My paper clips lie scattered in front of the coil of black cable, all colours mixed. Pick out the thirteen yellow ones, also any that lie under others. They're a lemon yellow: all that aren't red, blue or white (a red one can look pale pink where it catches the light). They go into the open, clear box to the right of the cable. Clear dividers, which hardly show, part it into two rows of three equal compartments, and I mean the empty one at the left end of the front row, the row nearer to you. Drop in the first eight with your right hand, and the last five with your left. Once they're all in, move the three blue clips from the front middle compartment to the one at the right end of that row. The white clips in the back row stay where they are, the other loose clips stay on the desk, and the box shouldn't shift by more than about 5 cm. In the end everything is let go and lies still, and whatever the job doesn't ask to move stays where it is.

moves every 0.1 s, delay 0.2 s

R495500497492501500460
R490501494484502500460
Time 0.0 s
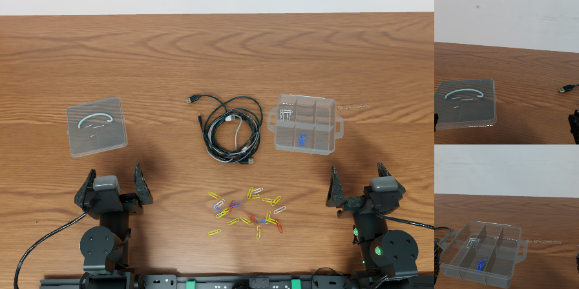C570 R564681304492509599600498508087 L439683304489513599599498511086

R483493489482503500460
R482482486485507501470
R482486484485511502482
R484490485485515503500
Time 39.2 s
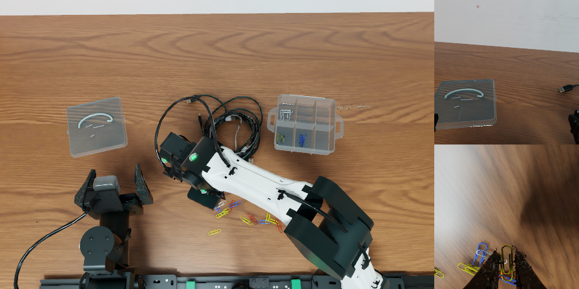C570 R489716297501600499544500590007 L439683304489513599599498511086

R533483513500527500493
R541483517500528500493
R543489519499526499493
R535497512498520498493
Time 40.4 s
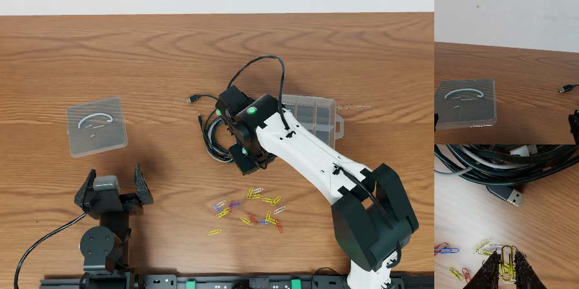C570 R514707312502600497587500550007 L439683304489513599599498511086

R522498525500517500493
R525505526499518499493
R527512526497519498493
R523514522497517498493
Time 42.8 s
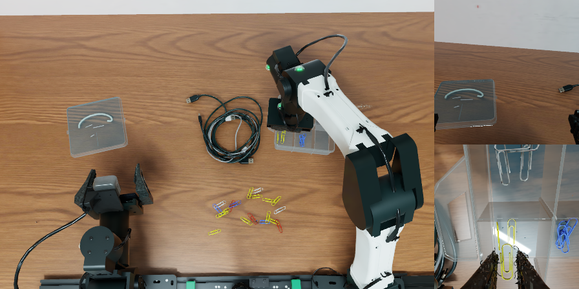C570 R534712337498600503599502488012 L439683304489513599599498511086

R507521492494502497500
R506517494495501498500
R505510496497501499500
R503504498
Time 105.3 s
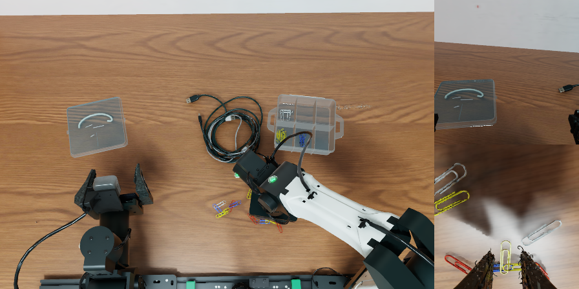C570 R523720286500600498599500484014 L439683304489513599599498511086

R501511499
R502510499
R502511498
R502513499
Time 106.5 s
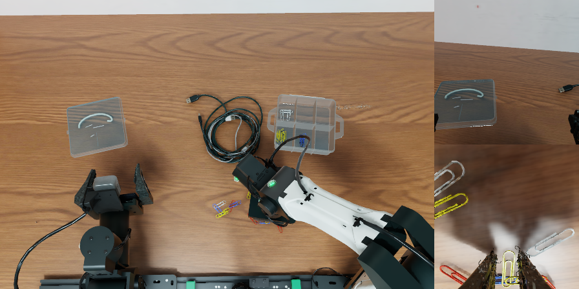C570 R523723286499600500599501485011 L439683304489513599599498511086

R501502500
R501502500
R501502500
R501502500
R501502500500500499489
R501502500500500499489
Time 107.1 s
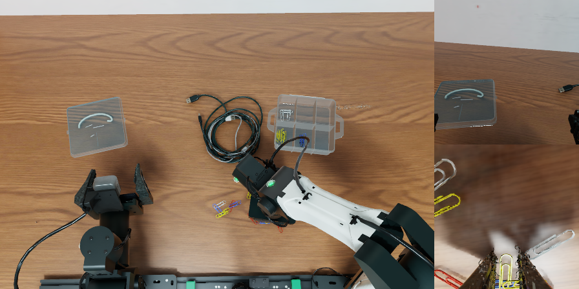C570 R523724285500600499599500484011 L439683304489513599599498511086

R502502500500500499493
R502502500500500499493
R502502500499500499493
R497493505502500501493
R492485509504500503493
R493480508503500502493
R494475508503500502493
R495472507503500502493
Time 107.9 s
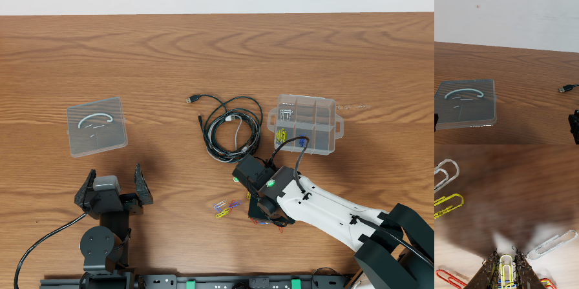C570 R523724285499600499599501484007 L439683304489513599599498511086

R496471506503500502493
R495475506503500503493
R494480508504499503493
R493483508504499503493
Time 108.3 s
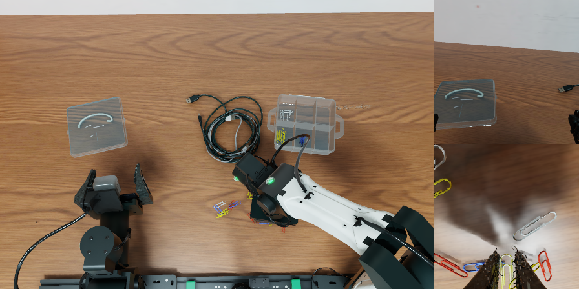C570 R524721284503600495599496484007 L439683304489513599599498511086

R493483509505499504493
R492483510505500504493
R492483510505500504493
R492483510505500504493
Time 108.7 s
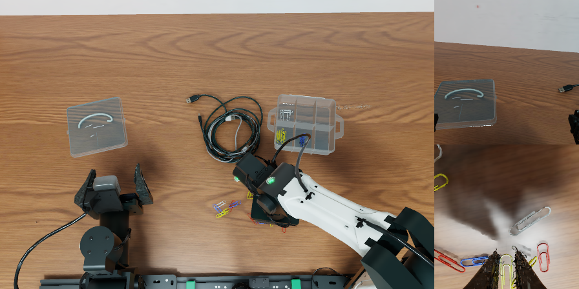C570 R525720283504600494599495484007 L439683304489513599599498511086

R492483510505499504493
R493486509504499504493
R497492505503500502493
R499497502
R500500501
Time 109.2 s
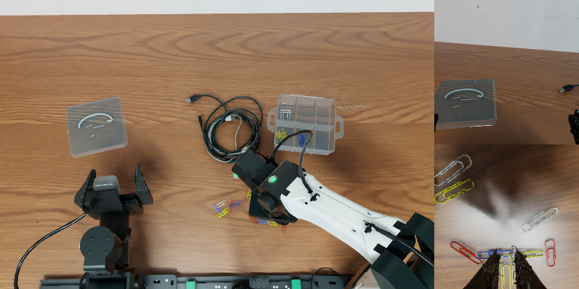C570 R523717285500600498599500484007 L439683304489513599599498511086

R501500501
hold
R502494509
R504487517
R506484530500499500493
R508485538
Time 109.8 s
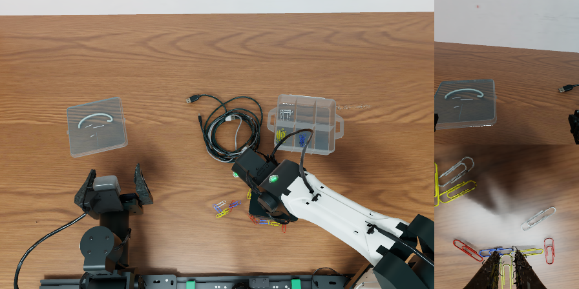C570 R523715286500600498599500484007 L439683304489513599599498511086

R510490540498497499493
R511495539498496498493
R511498539498496498493
R511499540498496499493
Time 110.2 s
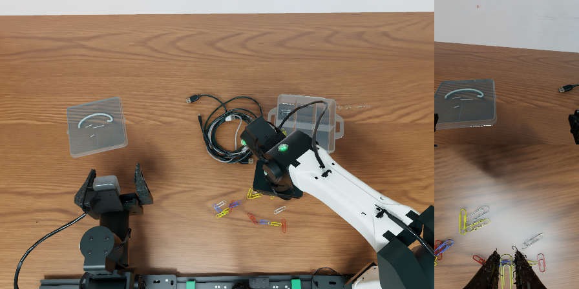C570 R525708297499600500598501482007 L439683304489513599599498511086

R508503528497496499493
R509505528497496499493
R509506531496496499493
R511506540497497499493
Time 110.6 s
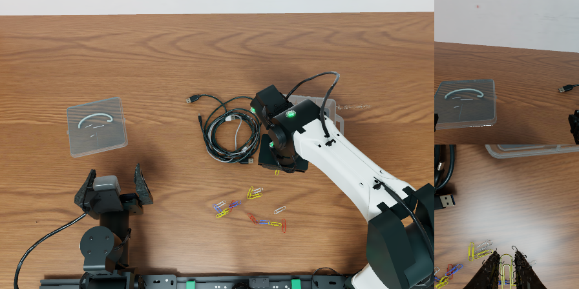C570 R528704311499600500598501483007 L439683304489513599599498511086

R509508529497497499493
R508511528497497499493
R509513530497497499493
R510515536497498499493
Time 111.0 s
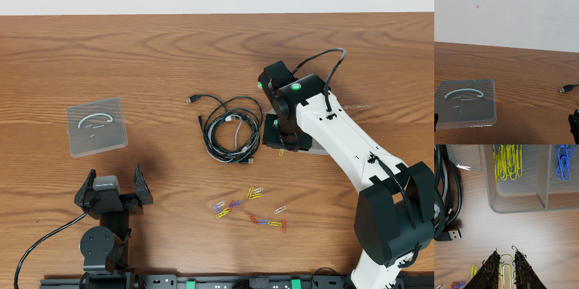C570 R530703322499600500599501483007 L439683304489513599599498511086

R509515522496498499493
R507520516497498499493
R506522512497498499493
R507525513496498499493
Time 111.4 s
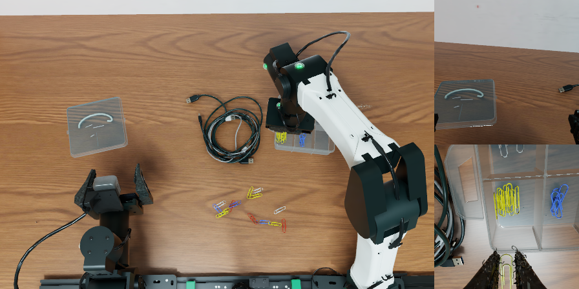C570 R533705332500600499599500485007 L439683304489513599599498511086

R506526510497499499493
R504525507
R502523503
R503522499497499500493
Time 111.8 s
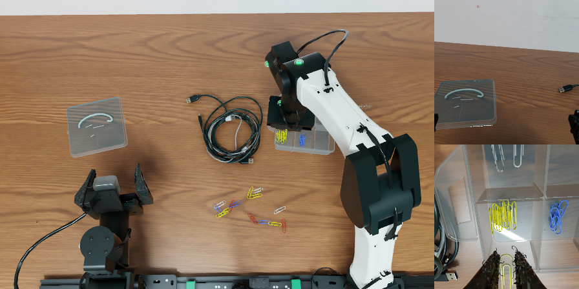C570 R534708335500600498599500486007 L439683304489513599599498511086

R504525497496499499493
R505528496495499499493
R505530495495500499493
R506529493494500499493
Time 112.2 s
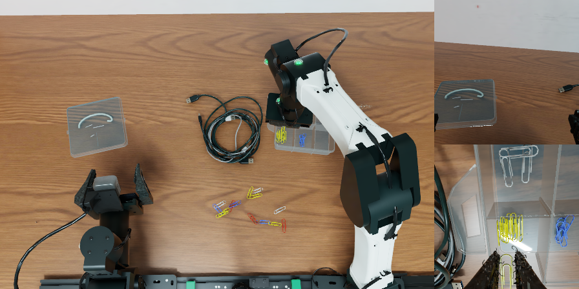C570 R533709338499600502599502486007 L439683304489513599599498511086

R506527491494500498493
R506524491494500499514
R506523492494500499505
R506522492494500499500
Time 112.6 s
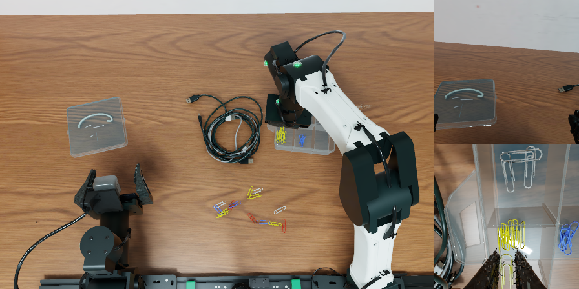C570 R533711338498600503599502486007 L439683304489513599599498511086

R506522492494500499500
R505519493495500499500
R502511495497500500500
R500503498
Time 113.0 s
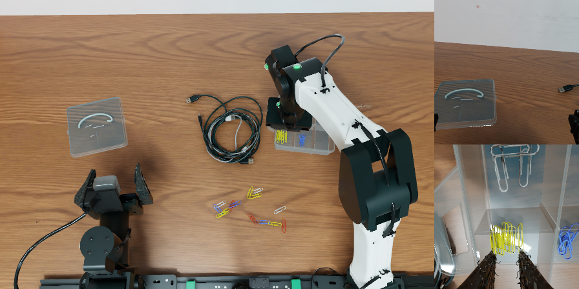C570 R534714337499600500599501486012 L439683304489513599599498511086

hold
hold
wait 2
R498493504502500501500 L506500498495505504460
R496487509504500502500 L512500497490511509460
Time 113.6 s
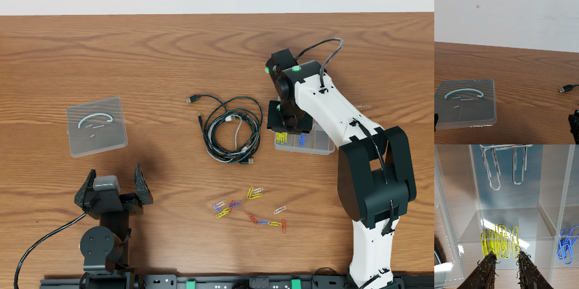C570 R535717336500600498599499486012 L439683304489513599599498511086

R496478509504500502500 L525496494488516512460
R496469509504500501500 L535491492489519514471
R496462510505500502500 L543493490490520515482
R496460510506500502500 L540495490490516515500
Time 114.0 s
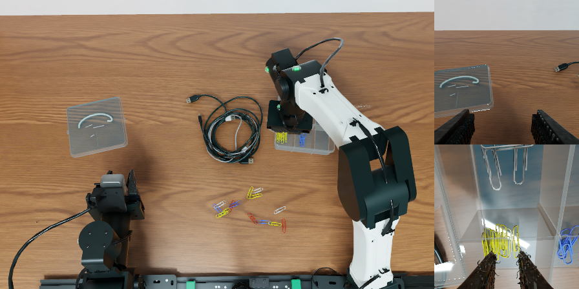C570 R535716336500600498599499486012 L444686302498526597600506501029

R496466509506500502500 L523495493494508512500
R503466503506500502500 L518496494494505511500
R511465496506500502500 L522498493492505512500
R511467495506500502500 L519497495494505510500
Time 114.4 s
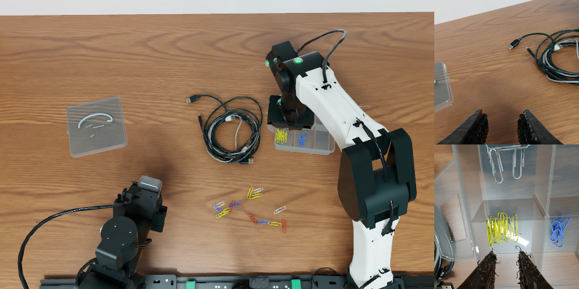C570 R535711337501600497599499486012 L459687299516539591595517475018

R518470486505499501500 L515497497495502508500
R523476477 L516497497495502507500
R527477473 L523499496494505507500
R530476474502499501506 L524500496493506507500
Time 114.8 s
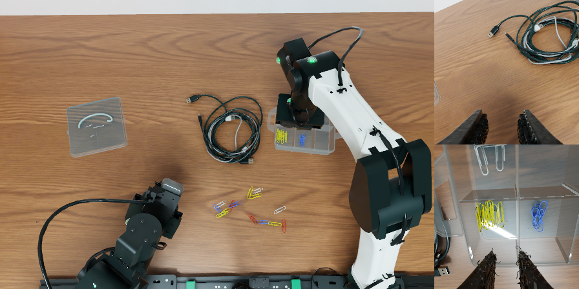C570 R539705333500600499599500486012 L467690296520550584589526463018

R530476474503499501506 L524500495493506507500
R529479473 L526500495493506506500
R529482471502498500500 L527501495493507506500
R529484471502498500500 L528502495493507506500
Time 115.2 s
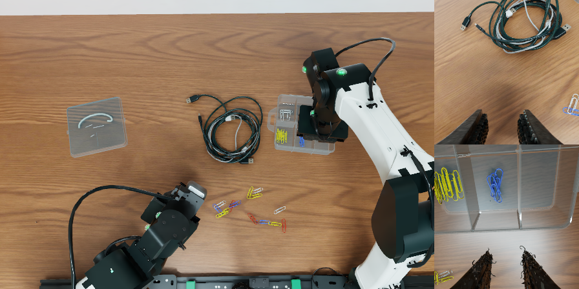C570 R550701324500600498599500484017 L476693293523561575581530450018

R529485471502498500500 L528502495492508506500
R530488471502497500500 L530503494492509506500
R530490470502497500500 L533504493491510506500
R528492471502497500500 L533504492491510505500
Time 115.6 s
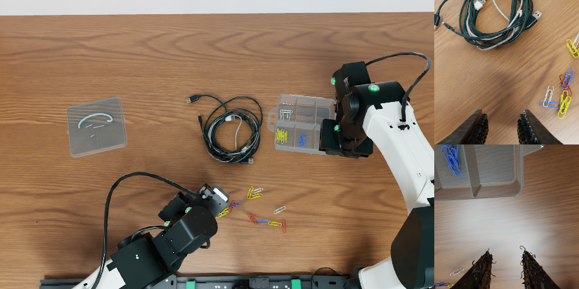C570 R559699316499600498599500484017 L484695291523570568573533441018

R526496473501497500500 L536507491489512506500
R525500474501497500500 L539509490488513508500
R518500481501497500500 L533506492490511506500
R512500486501496500500 L534508491490513506500
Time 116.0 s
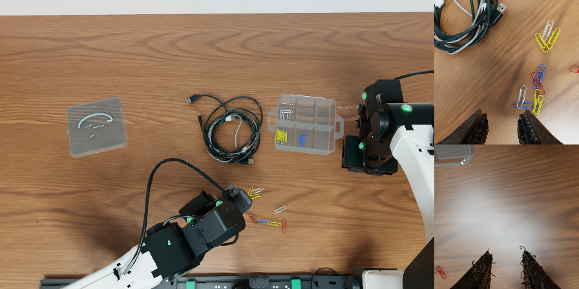C570 R570698305499600498599500483017 L495700288522581555562532428018

R509500491502496499500 L536510489489514507500
R507500493503497499500 L532508491491513506500
R504497497503498499500 L533511489490513506500
R502494500503499499500 L535512489489514507500
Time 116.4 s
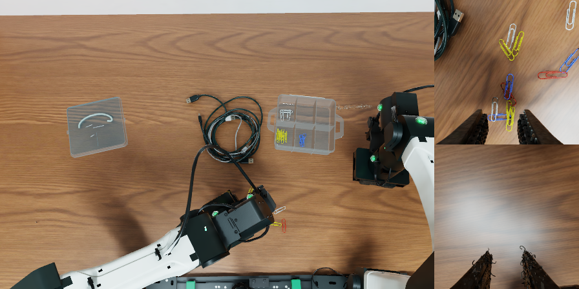C570 R575701300499600495599500485017 L505705286519589542550528418018

R501494501503499499500 L531511491490513506500
R501494501503500499500 L528511491489513506500
R501494501 L525509491490513506500
R501495501 L527510492490513506500
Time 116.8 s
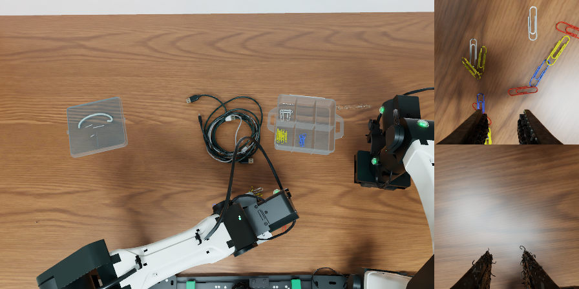C570 R575701299499600496599501486017 L513710284515594530538523410018

R501497501 L518506493493510504500
L516505494493510503500
L515504494492510504500
L516506495492510504500
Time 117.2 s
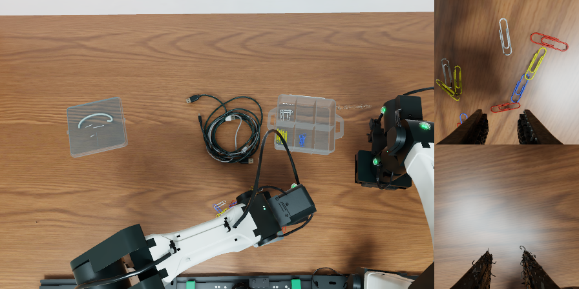C570 R575700299499600498599501486017 L519713282510598520527516405018

L514506495493510504500
L511504496494508503500
L511504497493509504500
L510504497491511506500
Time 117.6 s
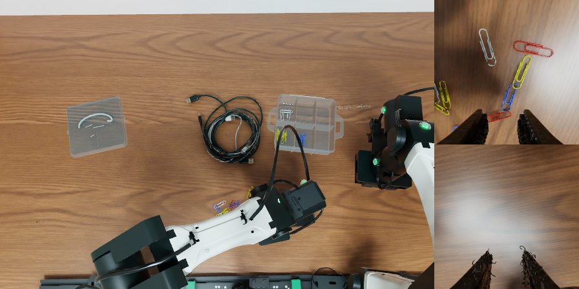C570 R575700299499600498599501486017 L522715281506599512519511402018

L511506497489513507500
L510504498492510503500
L508502499495506500500
L504500500497503499500
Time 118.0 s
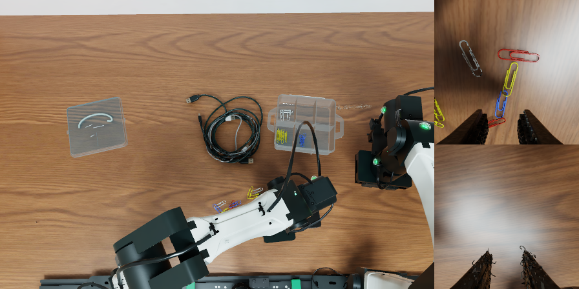C570 R575700299499600498599501486017 L524716280499600503508504400018

L503499501
L502500502
L502500502
L502501501
